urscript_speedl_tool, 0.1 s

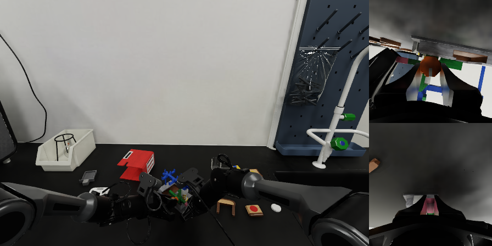R 27 491 429, -35 86 36, -71 1 -70, 12. L -45 482 453, 69 40 60, -70 19 69, 26. Camera 531, 0 39 92, 100 0 0

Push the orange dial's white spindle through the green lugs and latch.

speedl(in_tool([-0.003, -0.012, 0.000, 0.00, 0.00, 0.00]), a=5) # right
rq_move(182) # right
speedl(in_tool([0.000, 0.000, 0.000, 0.00, 0.00, 0.00]), a=5) # left
rq_move(140) # left
